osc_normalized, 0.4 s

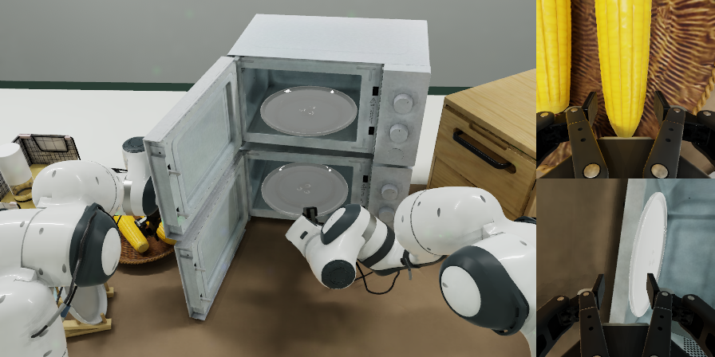R 693 20 64, 88 22 -43, 41 11 90, 52. L 667 412 36, 19 4 -98, 68 -73 10, 62. Camera -266 -16 967, 78 11 -61, 11 -99 -4

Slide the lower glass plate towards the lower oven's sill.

[0.096, 0.020, -0.014, 0.000, 0.000, 0.000, -0.20, -0.074, 0.045, 0.276, 0.033, 0.027, 0.041, -0.41]
